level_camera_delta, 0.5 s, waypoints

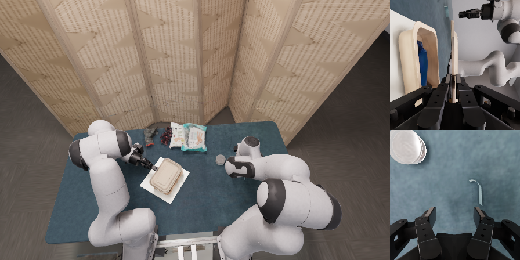R 266 1123 473, -2 100 -3, 100 2 -6, 57. L -228 1116 485, 90 12 -42, 10 -99 -6, 7. Camera 1223, 1 82 57, 100 -1 0

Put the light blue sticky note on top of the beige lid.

R544504507504492498501 L509506501500499503493
